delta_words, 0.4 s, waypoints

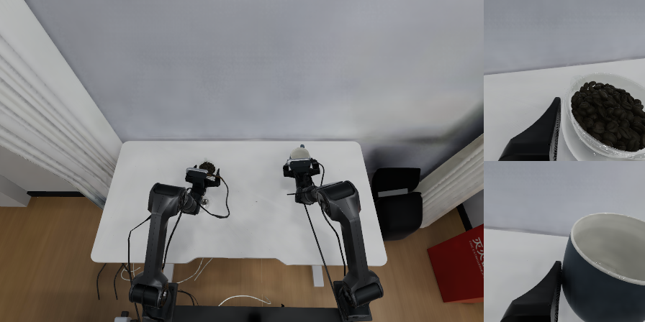R 225 1040 615, 7 40 92, 99 -16 -1, 93. L -178 1086 606, 20 31 93, 98 -1 -20, 97. Camera 1178, -2 86 51, 100 2 0

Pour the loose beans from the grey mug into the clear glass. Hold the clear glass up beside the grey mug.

R right 30 down 35 near 10 tipaway 4 cw 19 tipleft 7 close 41 L left 6 down 18 tipaway 0 close 40
